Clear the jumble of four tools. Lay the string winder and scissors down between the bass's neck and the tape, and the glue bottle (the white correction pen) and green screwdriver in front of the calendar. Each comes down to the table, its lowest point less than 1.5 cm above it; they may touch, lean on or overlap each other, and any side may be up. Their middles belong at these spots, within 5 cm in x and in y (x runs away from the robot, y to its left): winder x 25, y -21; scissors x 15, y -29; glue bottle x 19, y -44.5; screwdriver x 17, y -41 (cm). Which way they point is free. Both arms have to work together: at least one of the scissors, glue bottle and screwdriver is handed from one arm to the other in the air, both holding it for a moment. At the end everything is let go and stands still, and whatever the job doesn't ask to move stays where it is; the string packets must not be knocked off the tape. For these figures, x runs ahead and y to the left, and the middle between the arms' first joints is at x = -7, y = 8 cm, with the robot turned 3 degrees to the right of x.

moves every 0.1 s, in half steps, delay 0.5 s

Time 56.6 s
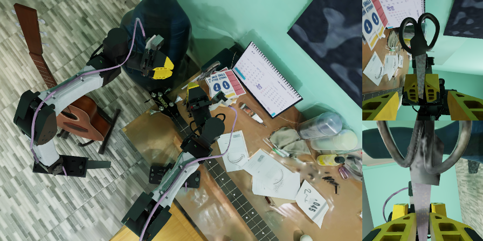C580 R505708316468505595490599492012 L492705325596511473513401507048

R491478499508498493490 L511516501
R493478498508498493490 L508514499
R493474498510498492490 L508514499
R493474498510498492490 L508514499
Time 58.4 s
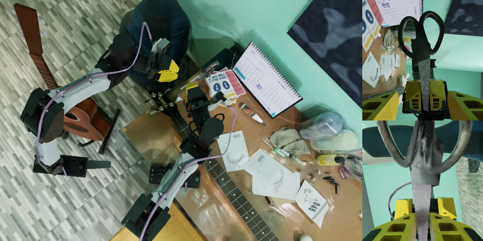C580 R504708316467504594490599492012 L496707324596507472510401508048

R500488500
R500490500
R500490500
R500490500
R500490500 L525502494
R500490500 L549502488
R500490500 L562500484
R500492500 L548490486
R500494500 L537482492
R500496500 L532482500
R500496500 L532484502
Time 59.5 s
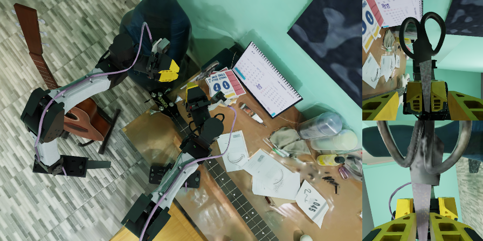C580 R504707316467504594491599493012 L497708324596507472510401508048

R500496500 L529490499
L527492493
L525490494499500503500
L524488496
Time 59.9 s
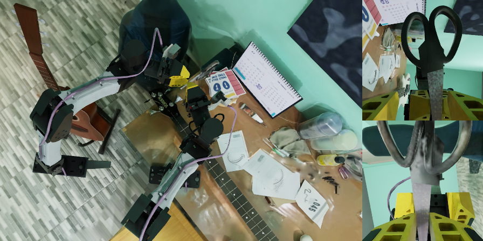C580 R504707316467503594491599494012 L505710320595507471510401508048

L522488497
L520490498
L514494498
L510492499
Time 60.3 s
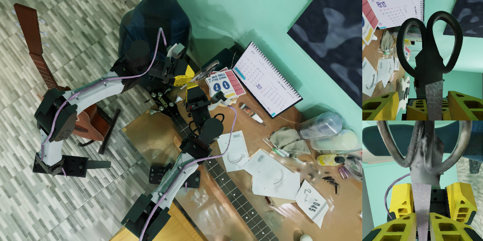C580 R504707316467503594491599494012 L508710320596507471510401507048

L506492500
L506490500
L506490500
L506490500
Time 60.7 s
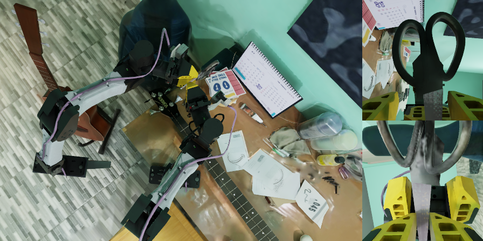C580 R504706316467503594492599494012 L511709319596508472510401508048

L506488500
L506488500
L504488499
L503494497
L503494497
L503494497
L503494497
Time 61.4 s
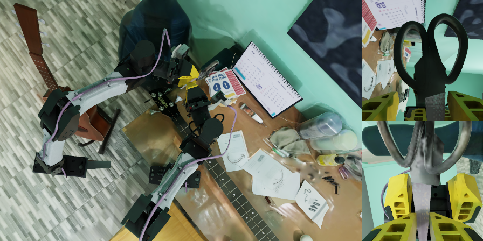C580 R504706316467503594492599494012 L512709320596508472511401508048

L503494497
L502492499
L502494499
L500496500
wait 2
L500498500500500500460
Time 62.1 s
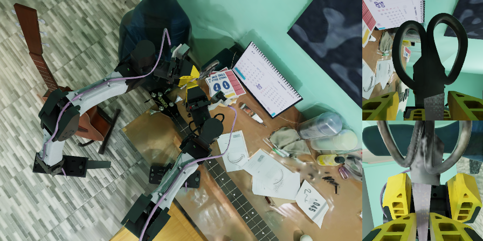C580 R504706316467503594492599494012 L512709319596508472511401508048

L500498500500500500460
L500500500498500501473
L498504501498500501476
L500504500498500501476
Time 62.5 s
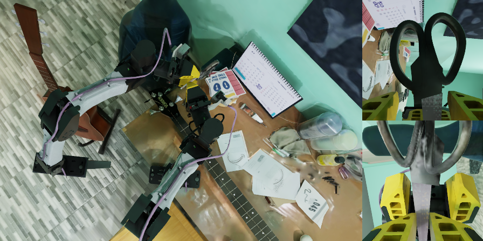C580 R504706316467503594492599494012 L512709319596508472511401508048

L500504500498500501476
L498504501
hold
hold
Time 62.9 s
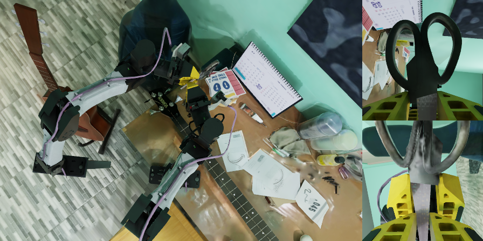C580 R504707316467503594491599494012 L512708319596508472510401507026

L498504501
L500504500
L498504501
L498504501
L498506501
L500506500
L500506500
L498506501
L500506500
L500508500
R500500500500500500521 L498508501
R500500500500500500521 L498508501
R500502500498500501517 L498508501
R500512500493500504500 L498504501
R500514500493500504500
R500514500493500504500
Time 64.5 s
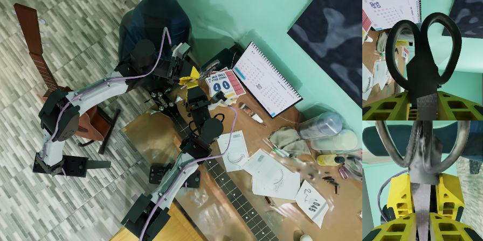C580 R504706316467503595492600494014 L512707320596507472509401507026

R520516479483506506500
R543518457472510505500
R554520445466514505500
R556538446453514511500
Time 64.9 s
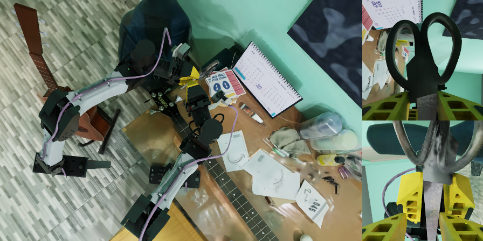C580 R504704316468501595494600497032 L512708320596508472510401509026

R553564451442512521500
R560574453435514525500 L505512488517502507490
R560578453433516526500 L512522477532504515490
R555582450433516528500 L519526467545508521490
R554580445435518525500 L522514459553510521490
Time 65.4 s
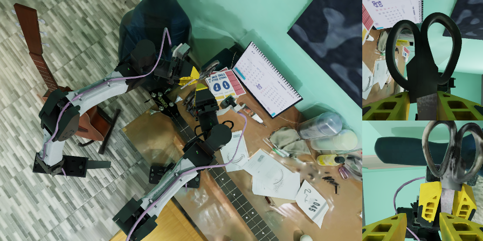C580 R512699311477505597500600494032 L512708320596508472511401509026

R550568442436518523500 L522512457557512521490
R550564442438520522500 L517524461556510524490
R550566442436520523500 L514530464557508526490
R550566440437522525500 L512534467555508526490
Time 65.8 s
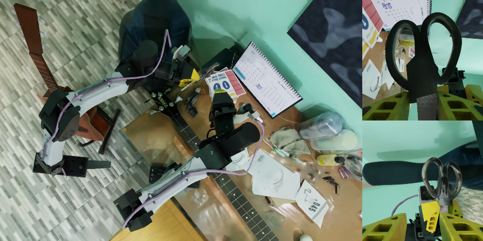C580 R527700306488527596496596472032 L513712318595515472516401503026

R551566437438524524500 L513536468555508528490
R550568433438524524500 L515536470555510528490
R547570430438526524500 L513534470557510528490
R546572428438526524500 L512532471557510528490
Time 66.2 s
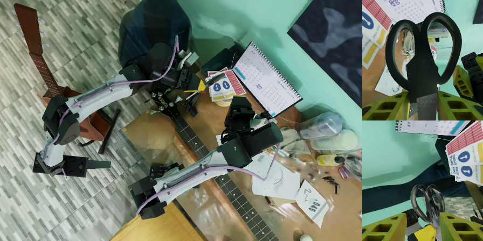C580 R541703301499550587490586450032 L517715312591532473526406477026

R544576427438526524500 L512530471555508528490
R540578424439528526500 L512528473557508526490
R538580422439528526500 L511526475557508526490
R535580419439530526500 L512526477557508526490
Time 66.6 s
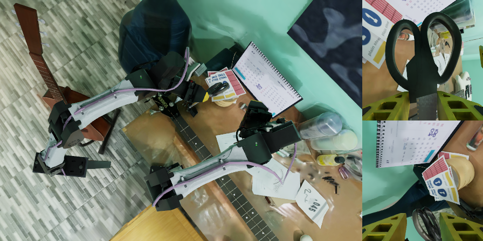C580 R555707295509569572481572433032 L520720306584550479536419453026

R532582418439530526500 L513524481557508526490
R529582415439532526500 L512524484557508526490
R527584414438532524500 L510526484555506526490
R527584414437532525500 L508528487555506526490
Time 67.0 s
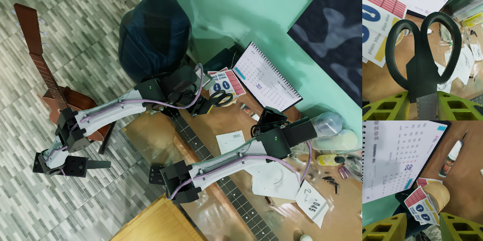C580 R568713289517584552472555421032 L523726299575565489543440432026

R523586415438532524500 L511542488548506524490
R521588417440530524500 L513556489542504524490
R497572432453524524500 L508542499529502518490
R492574437466516524500 L506548506517500513490
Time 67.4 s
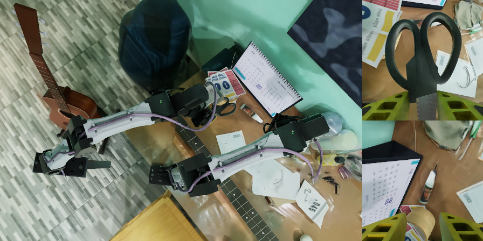C580 R579720282521593529460535415032 L526731294566575503544465417026

R493576441478510522500 L506550511508498510490
R500588443482508521500 L512554511504498505490
R494590449484506522500 L513546508503498503490
R477574461485502524500 L513540508501498502490
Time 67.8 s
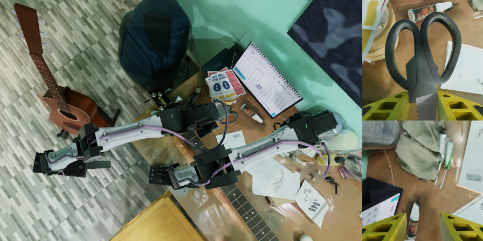C580 R589730274522597504448515416032 L529740289557581516543488410026

R467554471487500523500 L515530508502498499490
R462540474487498523500 L520520508501498497490
R457540472485500526500 L519514506
R455540471485500526500 L517508507501500497490
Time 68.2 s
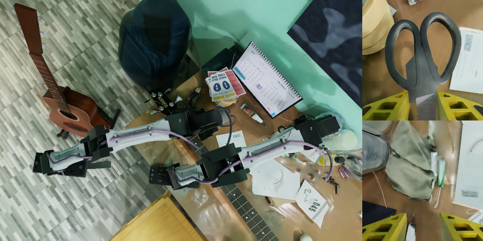C580 R594737270523597497443511418032 L529752289550585518543494410026

R455540471486500528500 L513504506
R455540472486500528500 L513500506
R453540473486500528500 L508502504
R453540473486500528500 L508508504500500500490
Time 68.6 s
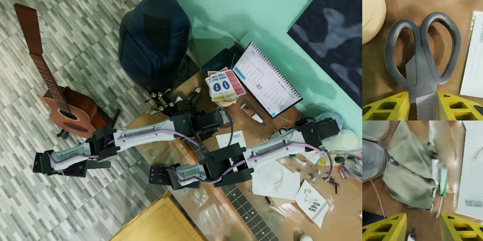C580 R596740269524597497443511418032 L530761289547587518543495410026

R453540471486500528500 L508514504
R455540472486500528500 L503514503
R455540472486500528500 L498512501
R453540473485500526500 L496512501
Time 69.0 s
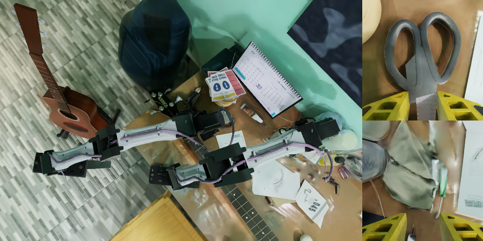C580 R596740269524597497443511418032 L531763289547586518543495410026

R455538472485500526500 L496512501
R453538473485500526500 L496512501
R453538471486502528500 L496512501
R455538471488502527500 L496512501
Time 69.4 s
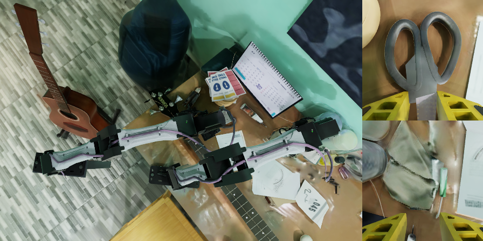C580 R597740269524597497443511418032 L533763290548586518543495410026

R455538471488502527500 L496512501
R453538473486500528500 L496512501
R453538473486500528500 L496512501
R453538473488500527500 L496512501
R453538473488500527500 L494512500
R453538473488500527500 L494512500
R453538473488500527500 L491512499
R500500500500500500500 L500500500500500500490
R500500500
hold
R491502497
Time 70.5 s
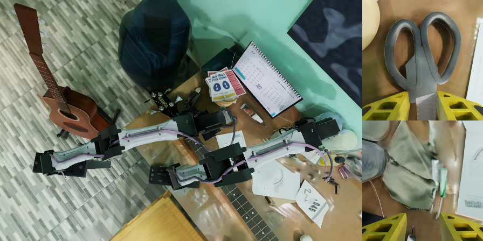C580 R597740269524597496444511418032 L533763290549585518543495410026

R484502495498500507500
R470514487494500515500
R447532473488502527500
R434540467484502535500
R437540468485502532500
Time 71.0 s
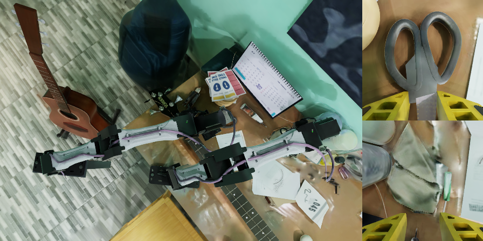C580 R599740269527596497444513418032 L533763290549585518543495410026

R449532472488502527500
R459524478490502520500
R467518481491502518500
R467518481491500518500
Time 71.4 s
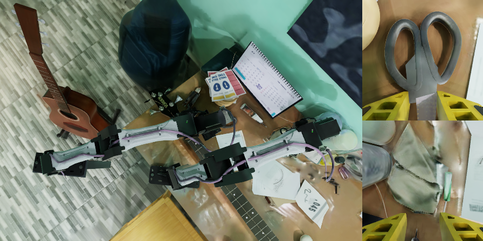C580 R598740269526597497444512418032 L533763290549585518543495410026

R467518483491500518500
R469518483491500518500
R469518483490502516500
R469516483490502516500
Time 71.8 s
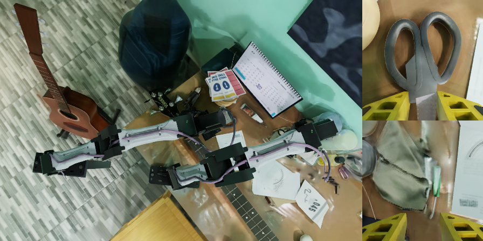C580 R595742267520598495443507418032 L533763290549585518543495410026

R472516484492502515500
R470516485492502515500
R470516485492502515500
R470516485492502515500
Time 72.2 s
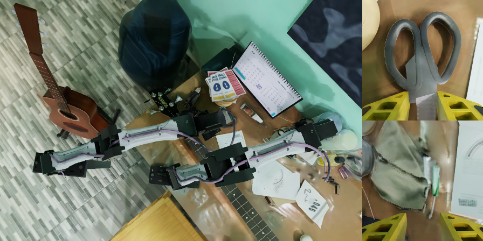C580 R594743267520598494443507418032 L533763290549585518543495410026

R470516485492502515500
R470516485492502515500
R472514486494502515500
R480512490495500510500
R487506494496500508500
R494504496
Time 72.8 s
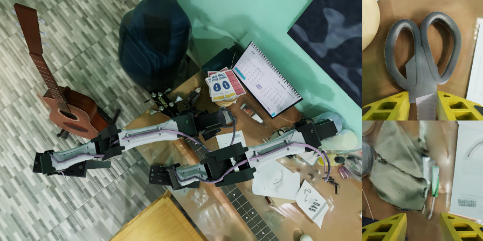C580 R594743267519598494443506418032 L533763290549585518543495410026

R497502497
hold
hold
hold
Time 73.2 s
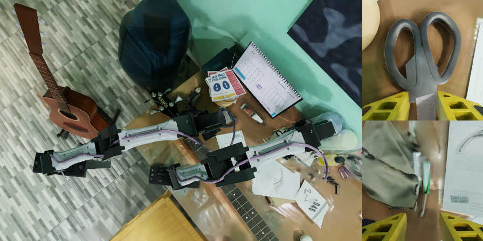C580 R591744266515599491443501418032 L533763290549585518543495410026

hold
R500496500
R502496499
R502496499
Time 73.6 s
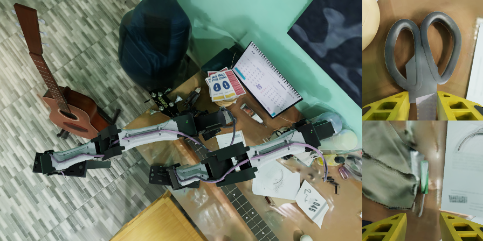C580 R591745265513599491443500418032 L533763290549585518543495410026

R504496501
R504496501
R504506501 L500500500500500500516
R506516500 L500500500500500500516
R506524498501502497500 L500500500500500500514
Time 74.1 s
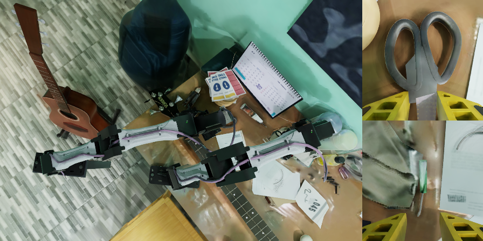C580 R591745265513599490443499418032 L533763290549585518543495410026

R503534497
R506534498 L498468501503500495500
R508530499 L496436501505500490500
R509526501 L496406501508500485500
R509524501 L490376503508500480500
R509524501501502497500 L492350509513500475500
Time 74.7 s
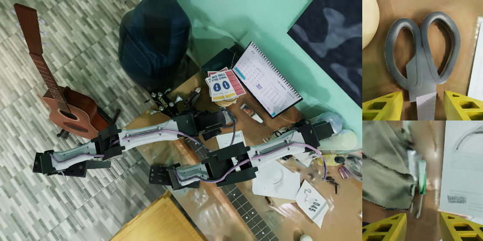C580 R590747265512599490442499418032 L533764290549585518543495410040

R508526499 L492336513513500470500
R506526498 L482340521514498472500
R506526498 L465356528513496477500
R506526500 L454374534513496483500
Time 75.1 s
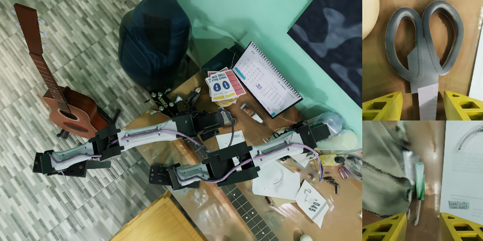C580 R590751264512599490442499418032 L530764289547586518543496410040

R506526500 L445384537512494486500
R506526500 L440388536514496485500
R506526500 L437392533512496486500
R506526500 L437388531513496483500
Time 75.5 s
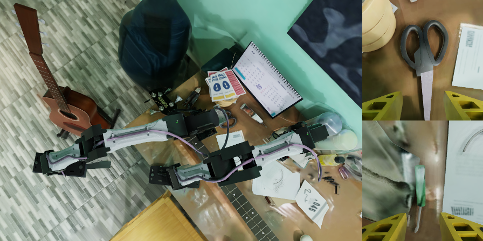C580 R591754264512599490442499419032 L526749289553583520542495409040

R506526500 L439388532513496483500
R506524500 L442394529513498483500
R506520500 L459412524512498486500
R504516501 L464422518510498486500
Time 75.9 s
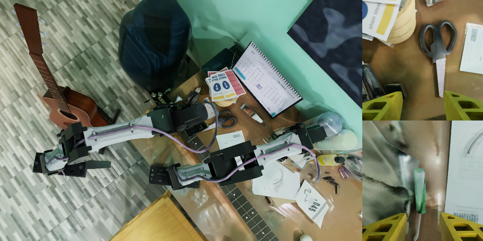C580 R591758264512599490441499419032 L516740293553582522543497410040

R504516499 L469432514509500489500
R504516499 L466436513509500489500
R502516499 L469432514509498489500
R502514499 L472432511507500489500
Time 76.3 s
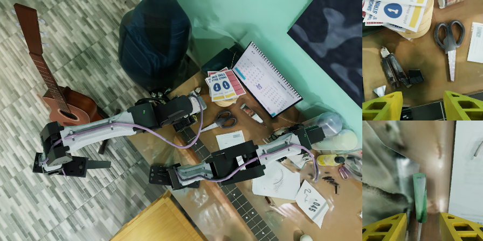C580 R592761264512599490441499419032 L506730297554580526545498411040

R503512501 L478436509507500489500
R503510501 L477444507505500490500
R501512502 L477448506506500492500
R500512500 L474448504506500492500
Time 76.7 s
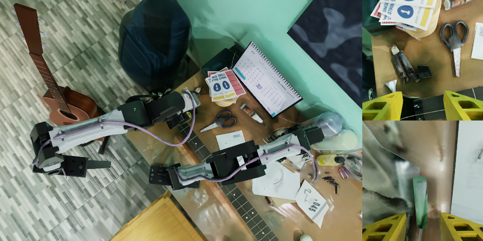C580 R592762263512599490441499419032 L502726299555579528546500411040

R500512500 L476446504506500492500
R500510500 L480450502506500492500
R500508500 L486452502505500490500
R500508500 L488458502504500492500
